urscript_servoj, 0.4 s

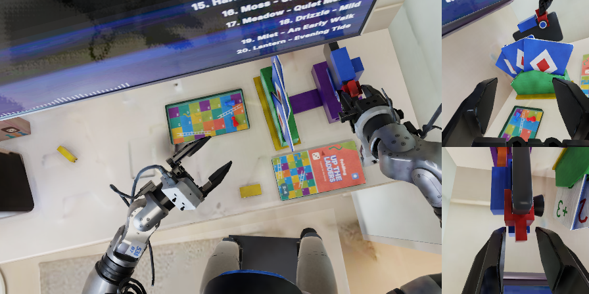R joints -82 -76 45 -4 -63 -56 34, 372 -149 190, 74 18 -65, -30 95 -7, 29. L joints -1 58 2 -37 -28 3 -19, 272 85 160, 66 -75 -2, -66 -58 -48, 57. Camera 156 -6 850, 18 12 -98, 3 -99 -12
servoj([-1.4350, -1.3202, 0.7807, -0.0717, -1.1013, -0.9860, 0.5984]) # right
rq_move(165) # right
servoj([-0.0241, 1.0096, 0.0382, -0.6534, -0.4897, 0.0549, -0.3237]) # left
rq_move(78) # left

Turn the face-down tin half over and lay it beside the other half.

servoj([-1.4709, -1.4979, 0.7574, -0.2057, -0.7320, -0.9831, 0.8030]) # right
rq_move(255) # right
rq_move(74) # left
